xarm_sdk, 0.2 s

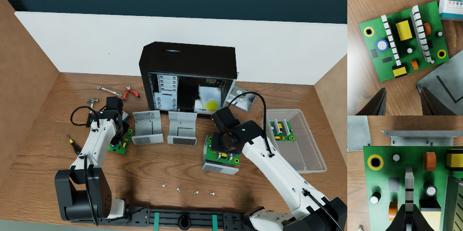R 267 -123 178, 22 1 -98, -12 -99 -4, 6. L 309 319 129, 16 22 -96, 89 -46 4, 32. Camera 6 48 870, 50 3 -87, 6 -100 0
right.set_servo_cartesian([267.2, -123.5, 177.8, -177.7, -12.3, -7.5])
right.set_gripper_position(56)
left.set_servo_cartesian([309.4, 318.9, 129.4, 177.4, -15.7, 63.5])
left.set_gripper_position(292)

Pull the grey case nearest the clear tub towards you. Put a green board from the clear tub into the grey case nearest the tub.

right.set_servo_cartesian([269.2, -125.8, 170.4, -179.8, -12.0, -7.5])
right.set_gripper_position(4)
left.set_servo_cartesian([315.2, 355.1, 115.7, 179.7, -19.7, 78.9])
left.set_gripper_position(295)
